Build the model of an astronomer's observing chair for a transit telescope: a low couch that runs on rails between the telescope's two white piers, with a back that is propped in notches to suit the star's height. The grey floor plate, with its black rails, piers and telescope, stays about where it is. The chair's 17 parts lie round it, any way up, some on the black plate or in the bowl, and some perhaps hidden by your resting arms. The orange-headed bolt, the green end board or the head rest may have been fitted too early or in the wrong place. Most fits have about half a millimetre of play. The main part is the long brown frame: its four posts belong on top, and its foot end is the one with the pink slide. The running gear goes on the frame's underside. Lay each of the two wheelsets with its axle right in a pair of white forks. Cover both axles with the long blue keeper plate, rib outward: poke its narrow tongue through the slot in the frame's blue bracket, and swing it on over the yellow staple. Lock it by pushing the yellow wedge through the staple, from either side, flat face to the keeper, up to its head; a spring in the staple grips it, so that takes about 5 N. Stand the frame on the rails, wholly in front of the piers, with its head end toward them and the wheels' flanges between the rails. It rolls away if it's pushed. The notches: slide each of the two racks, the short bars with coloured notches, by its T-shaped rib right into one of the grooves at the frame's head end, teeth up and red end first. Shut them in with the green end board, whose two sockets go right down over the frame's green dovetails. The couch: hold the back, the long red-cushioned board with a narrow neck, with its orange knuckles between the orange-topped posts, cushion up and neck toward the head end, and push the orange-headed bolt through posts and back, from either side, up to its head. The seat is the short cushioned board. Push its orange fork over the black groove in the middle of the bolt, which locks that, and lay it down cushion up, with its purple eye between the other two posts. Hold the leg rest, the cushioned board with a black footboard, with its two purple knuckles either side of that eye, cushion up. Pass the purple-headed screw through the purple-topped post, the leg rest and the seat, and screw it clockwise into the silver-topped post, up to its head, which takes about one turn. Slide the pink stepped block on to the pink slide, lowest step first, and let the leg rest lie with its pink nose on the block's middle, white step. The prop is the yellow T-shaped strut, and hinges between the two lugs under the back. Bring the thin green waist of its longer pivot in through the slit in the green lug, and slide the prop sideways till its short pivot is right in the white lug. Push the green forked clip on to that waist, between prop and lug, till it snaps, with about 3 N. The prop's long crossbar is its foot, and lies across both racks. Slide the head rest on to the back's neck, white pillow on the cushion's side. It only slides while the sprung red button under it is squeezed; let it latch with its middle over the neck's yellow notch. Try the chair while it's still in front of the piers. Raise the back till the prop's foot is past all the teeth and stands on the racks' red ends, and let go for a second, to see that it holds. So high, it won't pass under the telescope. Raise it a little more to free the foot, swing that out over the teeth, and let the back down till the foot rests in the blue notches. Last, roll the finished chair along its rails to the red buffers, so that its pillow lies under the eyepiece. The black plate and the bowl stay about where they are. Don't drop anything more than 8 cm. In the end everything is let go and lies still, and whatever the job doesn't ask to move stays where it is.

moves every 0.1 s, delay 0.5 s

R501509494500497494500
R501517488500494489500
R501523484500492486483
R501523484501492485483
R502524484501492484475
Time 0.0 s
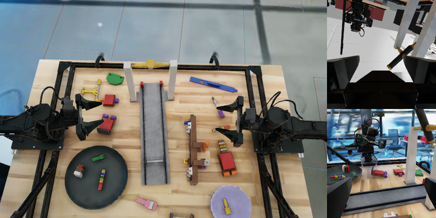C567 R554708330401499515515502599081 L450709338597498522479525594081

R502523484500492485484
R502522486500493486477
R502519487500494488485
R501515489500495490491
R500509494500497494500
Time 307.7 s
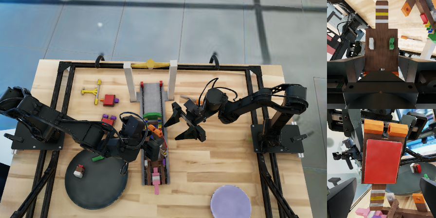C567 R513709317415499447451538578070 L501702311576556533437550560059

R508507509503505497500 L499497498490499506490
R508508510503504497495 L499499498491500506490
R509508509502504497495 L499497498490500505490
R509507509502504497500 L499498498490499505490
R508507509502504497500 L498500498490499506490
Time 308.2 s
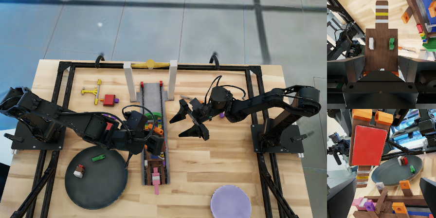C567 R517712322411508456462537585070 L500700311569568524431552550059

R508509510502504497500 L499500498490499506490
R508509509502504497500 L499501499491500506490
R508508509502504497494 L499502498491500505490
R509508510502504497494 L499503499490499505490
R508508510502503498500 L499503498490499506490
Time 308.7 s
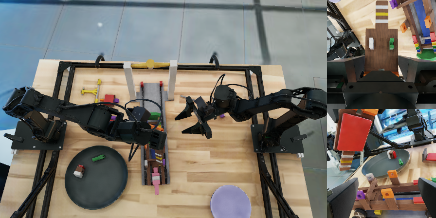C567 R521716326408514463470535589066 L500699310561578513425552540059

R508507509502503498500 L499503497490499506490
R508508509502503498500 L499505497490500506490
R508508509502504498500 L499506498490500505490
R509508509502504497495 L499506498491500505490
R509508509502503497495 L499506498491499505490
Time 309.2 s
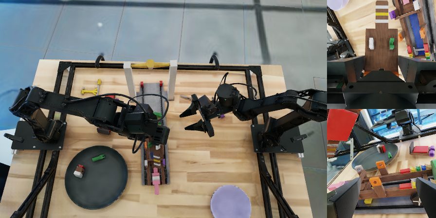C567 R525720331407520470478534591061 L499700309553585500419550530059

R508508509502503497500 L499507498491499505490
R508507509502503498500 L500506498492500504490
R509508510502503498500 L500507498492500505490
R508507510502503498500 L499507498492500505490
R508508509502503498495 L499508498493499504490
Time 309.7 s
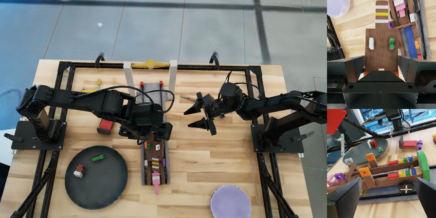C567 R529724335406525476484531594057 L498703308544589487414546522059

R509508509502503498495 L499508498494499504490
R509508509502503498500 L500507499494500503490
R508508508502503498500 L500507498494500503490
R508508509501503497500 L499508499494500503490
R508508509501503497500 L499508499494500504490
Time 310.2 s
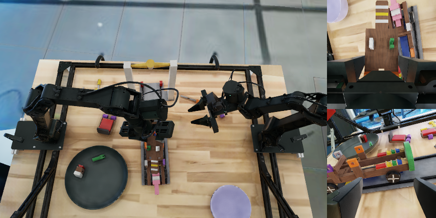C567 R534728340406529481490529595055 L498706307538589475410542514059

R508508509502503498495 L499507499494499504490
R509508509502503498495 L500507498494499503490
R509508510502504498500 L500508499495500503490
R508508509502504497500 L500508499495500503490
R508508509502503497500 L499507500495500503490
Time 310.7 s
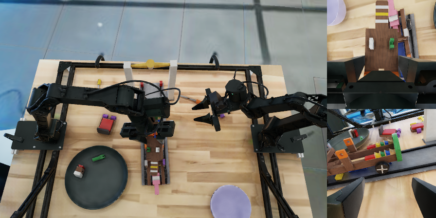C567 R538732344407534487497527596052 L498709306532588466408537510059

R508507510502503498500 L499507499495500503490
R509508509502503498495 L499507499494500503490
R509509509502503497495 L499507499494499503490
R509508509502503497500 L499507498495500503490
R508508509502504498500 L500507498495500503490
